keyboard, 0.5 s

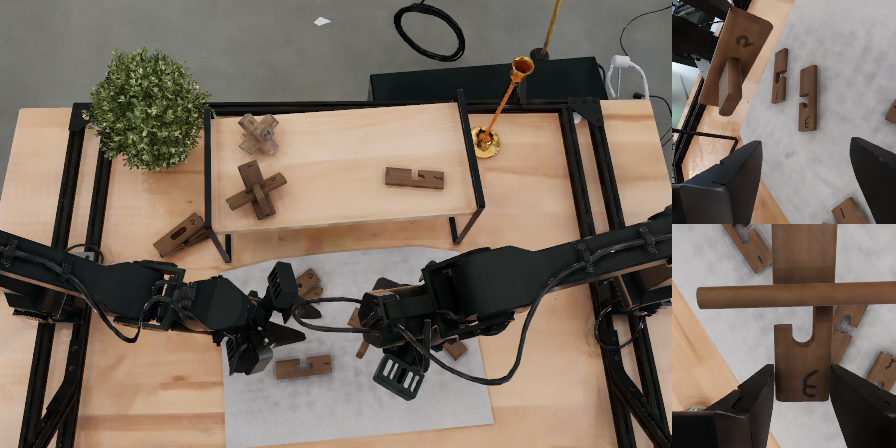R 101 779 114, -23 97 -9, 45 19 87, 28. L -34 797 140, 84 54 -2, -48 73 -49, 45. Camera 926, 1 94 35, 100 -1 0

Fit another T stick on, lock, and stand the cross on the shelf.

R> d7 f5 s8 k5 e13 j2 x28 L> a8 f18 s13 k12 q9 j14
